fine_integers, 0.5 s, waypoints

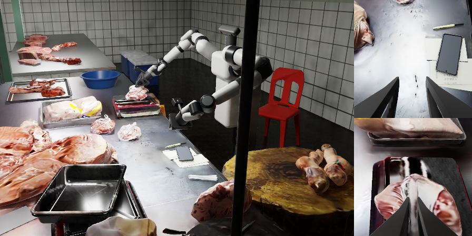R 369 -615 211, 70 -28 -66, -19 -96 20, 10. L 410 258 225, 15 -70 -70, -99 -7 -14, 36. Camera 931 1690 831, -33 -88 -34, -94 35 0
36862,-61549,21055,26374,-1407,11353,1032,41024,25844,22460,18205,-17951,9003,3625

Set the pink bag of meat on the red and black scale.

36532,-65599,19744,25652,-2158,11700,0,41022,25837,22456,18204,-17954,9000,3622
